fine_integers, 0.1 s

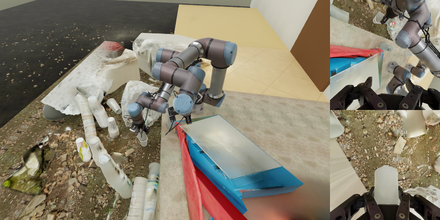R 410 455 153, -9 -19 -98, 92 -40 -1, 63. L 114 585 523, -14 -65 -74, 29 -74 60, 88. Camera 192 1258 1171, 5 -72 -69, -100 -6 0
41008,45454,15348,25226,16534,-2812,6278,11443,58471,52270,24134,2967,-3022,8760

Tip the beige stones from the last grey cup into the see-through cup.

41098,45593,17637,23749,15549,-5677,2290,11443,58462,52264,24133,2974,-3025,8760
